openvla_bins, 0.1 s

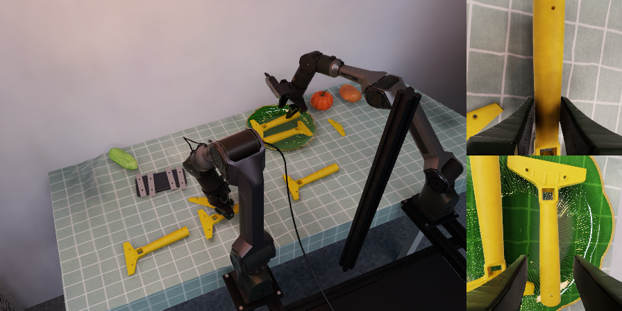R 183 -159 1470, -27 61 74, -46 -76 46, 43. L -18 164 1217, 32 67 67, 47 51 -72, 24. Camera 1016, 0 -70 -71

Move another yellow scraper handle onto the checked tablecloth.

125 133 135 129 128 128 114 128 131 131 128 128 128 49
